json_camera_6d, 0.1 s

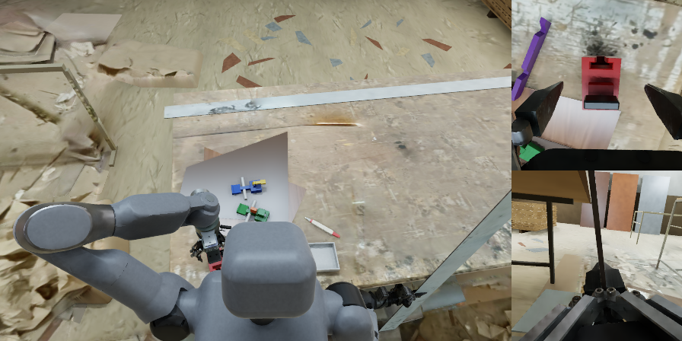R 746 538 1232, 99 -9 11, 14 68 -72, 3. L -148 313 1005, 2 69 72, -95 23 -20, 88. Camera 1141, 2 -57 -82
{"right": {"position": [0.746, 0.538, 1.232], "rotation": [0.013, -0.728, -0.685, 0.139, 0.680, -0.720], "gripper": 0.003}, "left": {"position": [-0.148, 0.313, 1.005], "rotation": [0.298, 0.686, -0.664, -0.954, 0.226, -0.195], "gripper": 0.088}}

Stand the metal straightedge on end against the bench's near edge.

{"right": {"position": [0.747, 0.533, 1.236], "rotation": [0.001, -0.711, -0.703, 0.145, 0.696, -0.703], "gripper": 0.000}, "left": {"position": [-0.148, 0.313, 1.005], "rotation": [0.298, 0.686, -0.664, -0.955, 0.225, -0.196], "gripper": 0.088}}
